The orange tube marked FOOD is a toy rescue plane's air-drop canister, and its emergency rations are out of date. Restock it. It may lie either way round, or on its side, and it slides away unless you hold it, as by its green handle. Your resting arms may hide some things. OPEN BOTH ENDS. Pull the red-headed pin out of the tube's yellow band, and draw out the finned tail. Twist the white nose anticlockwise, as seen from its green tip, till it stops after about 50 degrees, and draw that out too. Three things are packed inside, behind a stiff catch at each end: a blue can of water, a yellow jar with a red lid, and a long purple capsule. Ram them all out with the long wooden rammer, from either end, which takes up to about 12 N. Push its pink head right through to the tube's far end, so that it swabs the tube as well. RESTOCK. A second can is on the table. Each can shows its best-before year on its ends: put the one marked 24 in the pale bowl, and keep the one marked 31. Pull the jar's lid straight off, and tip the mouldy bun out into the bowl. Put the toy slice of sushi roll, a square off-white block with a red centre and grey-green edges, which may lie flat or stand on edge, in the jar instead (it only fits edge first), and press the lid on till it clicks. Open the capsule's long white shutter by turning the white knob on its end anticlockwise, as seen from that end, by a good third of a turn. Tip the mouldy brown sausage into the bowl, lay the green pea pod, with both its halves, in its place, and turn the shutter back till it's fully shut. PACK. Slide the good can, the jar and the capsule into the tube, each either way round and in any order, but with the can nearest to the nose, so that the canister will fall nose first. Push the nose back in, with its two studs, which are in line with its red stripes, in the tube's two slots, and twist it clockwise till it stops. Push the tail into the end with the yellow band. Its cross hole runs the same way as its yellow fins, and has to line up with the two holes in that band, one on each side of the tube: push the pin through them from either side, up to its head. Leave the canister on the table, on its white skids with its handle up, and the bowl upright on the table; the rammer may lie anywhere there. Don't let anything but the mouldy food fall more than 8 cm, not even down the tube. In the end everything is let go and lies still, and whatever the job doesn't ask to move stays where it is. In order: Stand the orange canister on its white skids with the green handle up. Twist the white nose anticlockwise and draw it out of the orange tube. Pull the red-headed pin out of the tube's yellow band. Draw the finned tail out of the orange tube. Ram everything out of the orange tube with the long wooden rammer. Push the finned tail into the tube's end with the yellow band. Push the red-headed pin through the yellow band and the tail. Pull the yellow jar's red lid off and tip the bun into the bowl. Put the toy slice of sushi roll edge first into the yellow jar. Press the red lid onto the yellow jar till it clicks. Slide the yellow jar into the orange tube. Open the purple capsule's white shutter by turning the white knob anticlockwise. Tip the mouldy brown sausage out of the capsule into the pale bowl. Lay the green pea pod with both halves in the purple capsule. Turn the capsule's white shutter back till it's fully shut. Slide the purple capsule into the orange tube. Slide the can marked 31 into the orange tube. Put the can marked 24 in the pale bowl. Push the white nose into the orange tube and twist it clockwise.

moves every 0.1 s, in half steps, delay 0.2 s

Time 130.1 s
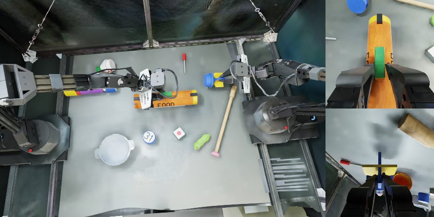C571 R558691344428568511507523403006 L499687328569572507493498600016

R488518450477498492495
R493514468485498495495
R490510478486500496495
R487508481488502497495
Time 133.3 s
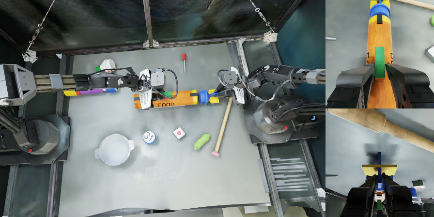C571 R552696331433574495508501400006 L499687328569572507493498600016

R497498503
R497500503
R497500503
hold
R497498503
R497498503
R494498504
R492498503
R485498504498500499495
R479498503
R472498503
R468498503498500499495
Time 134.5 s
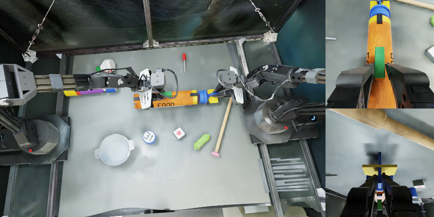C571 R550695331434575495508500400006 L499687328569572507493498600016

R477498502
R479498503
R479498501502500501495
R479498501
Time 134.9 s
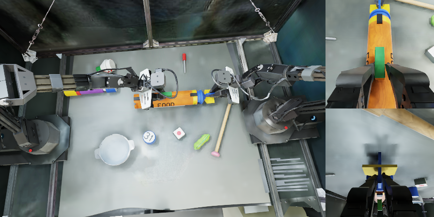C571 R546696331434575494508500400006 L499687328569572507493498600016

R480498500
R478498501
R478498501
R482498501
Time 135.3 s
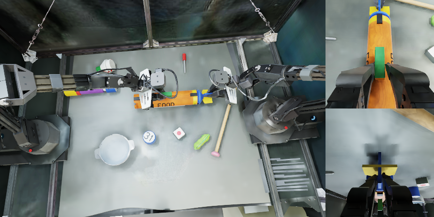C571 R544696330434575495508501400006 L499687328569572507493498600016

R489498499
R493496501
R495496502
R495498502
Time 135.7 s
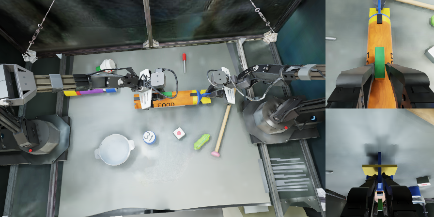C571 R543696330434575495508501400006 L499687328569572507492498600016

R496498500
R496498500
R494498499
R496498500
R495498502
R495498502
R496498500
R496498500
R496498500
R496498500
R496498500
R495498502
R496498500
R496498500
R496498500
R495496502
R496498500
R496498500
R496498500
R496498500
R496498500
R496498500
R496498500
R496498500
R496498500
R496498500499500502531
R496498500499500502531
R497498501500500500523
R499500502502500501505
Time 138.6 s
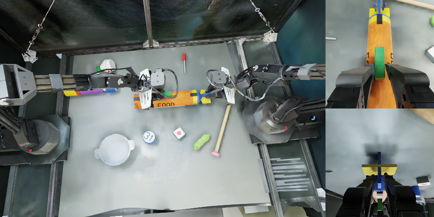C571 R542695330434575494508500400033 L499687328569572507492498600016

hold
hold
hold
hold
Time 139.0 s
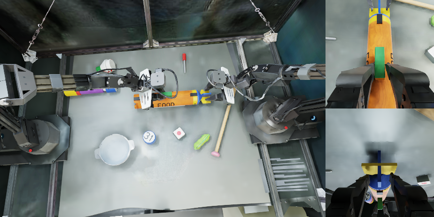C571 R542695330433574495508500400036 L499687328569572507492498600016

hold
hold
R502500501
R506488501
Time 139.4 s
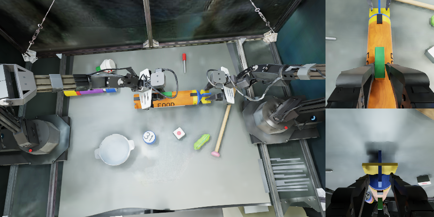C571 R542695330433574495508501400036 L499687328569572507492498600016

R513478500
R521462503503500503500
R528456506505498503500
R530456512514498504500
R528462511522498506500
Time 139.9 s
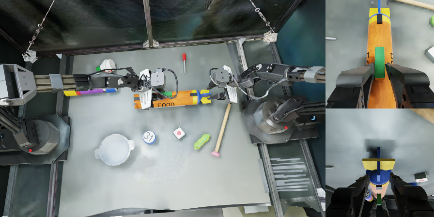C571 R545690330433574495509502400036 L499687328569572507492498600016

R517472515530496507500
R510484516535496510500
R503490521540494510500
R500492524540496508500
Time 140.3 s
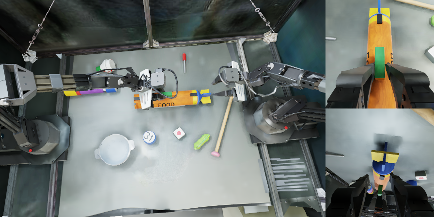C571 R548684333429570505512520403036 L499687328569572507492498600016

R494492526540494503500
R492492527539494501500
R488494530539494496500
R488496530538492494500
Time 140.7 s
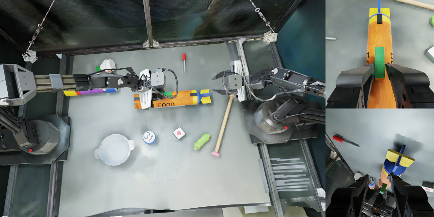C571 R547681338426564520517547413036 L499687328569572507492498600016

R487498532536492488500
R487498538535494486500
R481494542535494481500
R477492545533494480500
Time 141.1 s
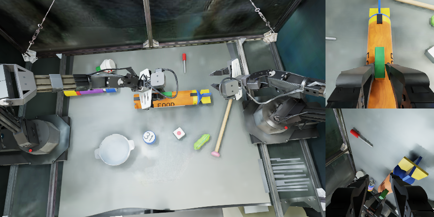C571 R545681343429563531527566430036 L499687328569572507492498600016

R475494544533492476500
R474494545531492475500
R472494546529492471500
R471494548528492469500
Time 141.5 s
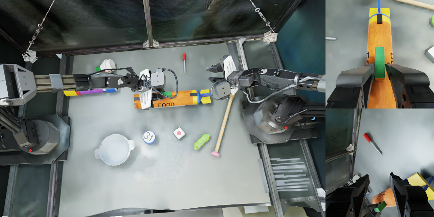C571 R542681351437566541542573446036 L499687328569572507492498600016

R471496548525492465500
R472498546520496465500
R470500546516498466500
R470500546515496463500
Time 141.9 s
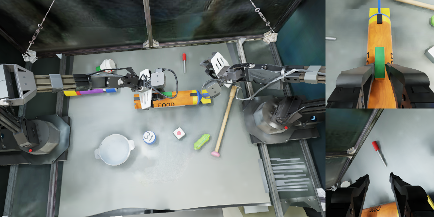C571 R538681359449571549562569463036 L499687328569572507492498600016

R469500547511494461500
R469500547507494461500
R467502547502492461500
R468504545499492460500
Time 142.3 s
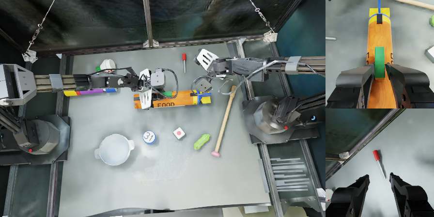C571 R533683367466578552580553472036 L499687328569572507492498600016

R468504545493490464500
R473506545490490464500
R474506545484490468500
R478506547481488469500
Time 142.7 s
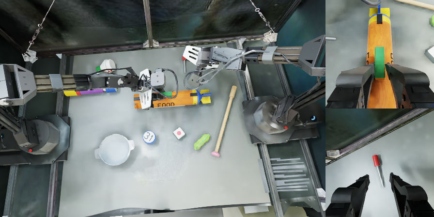C571 R528686373483587547593529479036 L499687328569572507492498600016

R480508544475486473500
R481508540473484478500
R483506536470482484500
R486504531472482489500
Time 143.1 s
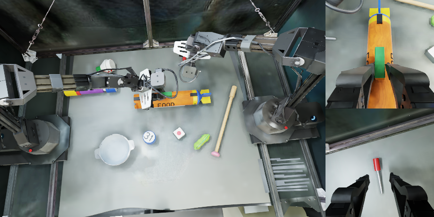C571 R524690379497595531599507488036 L499687328569572507492498600016

R491498524480488495500
R492498518485490500500
R492498516488492501500
R494496517489492499500
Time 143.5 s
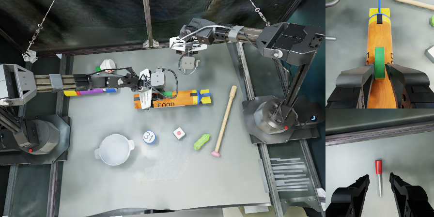C571 R522694382501599516600500498036 L499687328569572507492498600016

R497494516493494501500
R498494514495496502500
R495494515497496503500
R498494514
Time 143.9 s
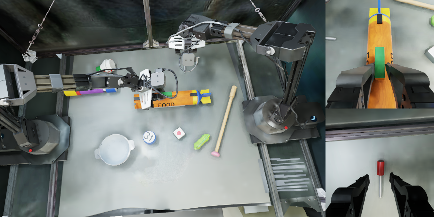C571 R521696382501600508600499504036 L499687328569572507492498600016

R500490513
R499488511
R499484511
R499484511
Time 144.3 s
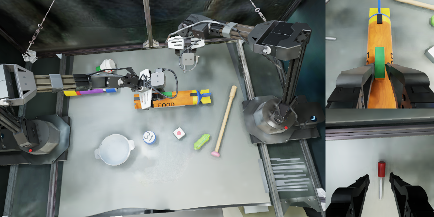C571 R521698383501600506600499505036 L499687328569572507492498600016

R499484511
R499482511
R499482511
R499482511
R499482511
R498484508
R499486506
R499486506
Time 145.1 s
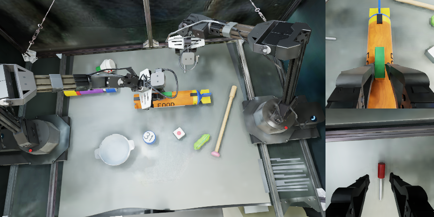C571 R521697384501600507600499504036 L499687328569572507492498600016

R499486506
R499486506
R499486506
R497486505
R498488504
R499492502
R499494502
R500494500
R500494500
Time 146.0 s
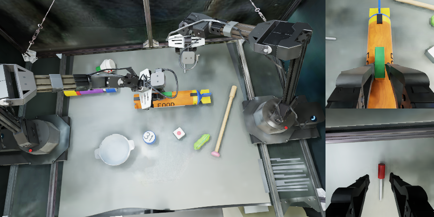C571 R521696384500600508600500504036 L499687328569572507492498600016

R500494500
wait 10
R500512500
R499520502
R499530502
R503540499
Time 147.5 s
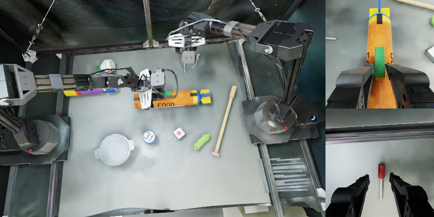C571 R521696385499600509600501504036 L499687328569572507492498600016

R505546498
R505544498
R508538497495500496500
R508534497
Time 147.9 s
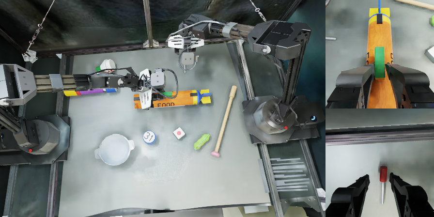C571 R520699385498600509600501505036 L499687328569572507492498600016

R508536497
R506536496
R508534497
R508530497
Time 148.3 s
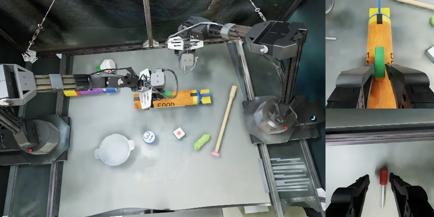C571 R520702385499600509600501505036 L499687328569572507493498600016

R508524497
R509522495
R507520494
R508520497
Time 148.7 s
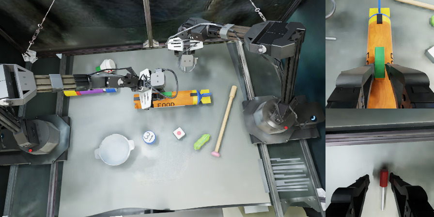C571 R520703385499600509600501505036 L499687328569572507493498600016

R508520497
R506520496
R508520497
R508520497
R506518496
R508518497
R508518497
R506516496
R505514498
R505514498
R505514498
R506512496
R506512496
R503510497
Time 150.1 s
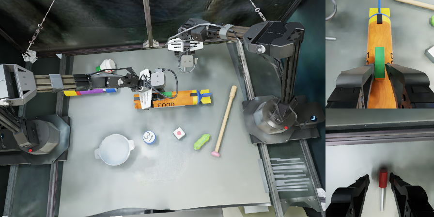C571 R521704385499600508600500505036 L499687328569572507493498600016

R503508497
R501508498
R501508498
R501508498
R501506498
R501506498
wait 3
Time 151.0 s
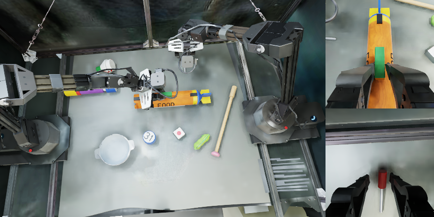C571 R521705385500600507600500505036 L499687328569572507493498600016

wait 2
R500500500500500500465
R501500498500500500465
R500500500500500500479
R501500498500500500486
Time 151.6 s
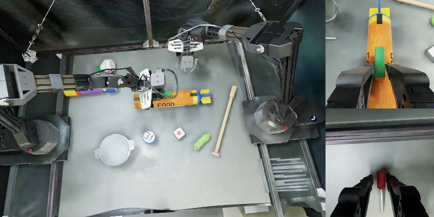C571 R521706385500600507600500505016 L499687328569572507493498600016

R501500498500500500486
R501500498500500500486
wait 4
R501494498
R502490501
R503472495
R505456489
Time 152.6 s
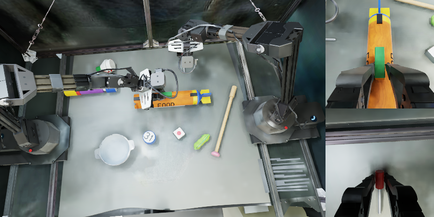C571 R521706385500600507600500505016 L499687328569572507493498600016

R508448468497498503490
R514452447
R513468433497496503490
R510482432497494503490
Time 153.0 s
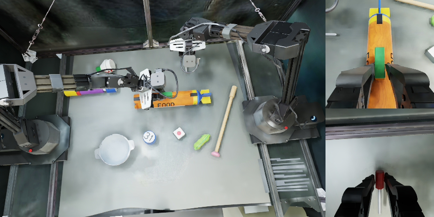C571 R524700380501600505600499505016 L499687328569572507493498600016

R507492442
R506494454497500501490
R503494464
R502496468
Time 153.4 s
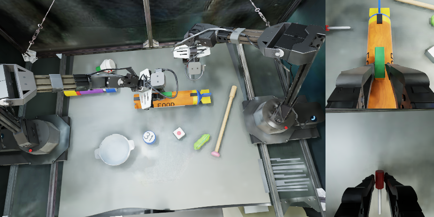C571 R527699370501600502600499507016 L499687328569572507493498600016

R499496473
R497496479501498503490
R498496481
R498496481
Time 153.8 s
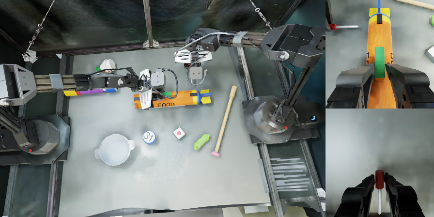C571 R528700365501600502600499507016 L499687328569572507493498600016

R495494487
R495494487
R495492487
R496492489
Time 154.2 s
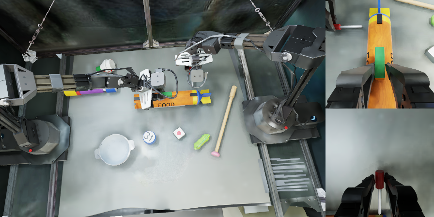C571 R529700363501600502600499508016 L499687328569572507493498600016

R492492494
R493494497
R493494497
R494494499
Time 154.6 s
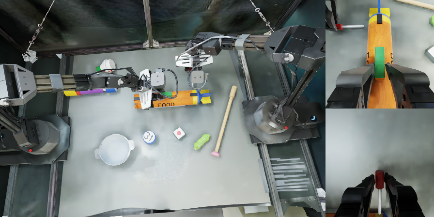C571 R529700362501600502600499508016 L499687328569572507493498600016

R494494499
R494494499
R494494499
R494494499
R495494497
R496496498
R496496500
R497496501
R497496501
